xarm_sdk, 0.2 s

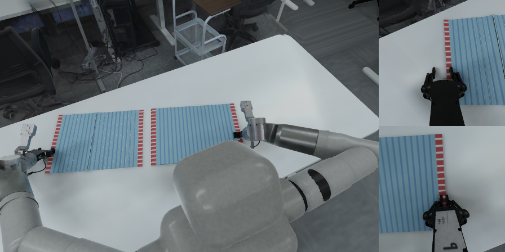R 365 -334 18, 43 -16 -89, -34 -94 0, 9. L 645 468 22, 66 -17 -74, -35 -93 -9, 45. Camera -72 118 990, 50 -23 -84, -42 -91 0
right.set_servo_cartesian([364.8, -333.7, 18.0, 180.0, -27.5, -20.2])
right.set_gripper_position(107)
left.set_servo_cartesian([645.4, 468.3, 22.2, -173.0, -42.2, -25.2])
left.set_gripper_position(545)

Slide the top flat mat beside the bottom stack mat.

right.set_servo_cartesian([360.2, -349.6, 25.6, 180.2, -28.0, -20.1])
right.set_gripper_position(0)
left.set_servo_cartesian([647.6, 478.1, 27.0, -172.7, -41.8, -25.4])
left.set_gripper_position(552)
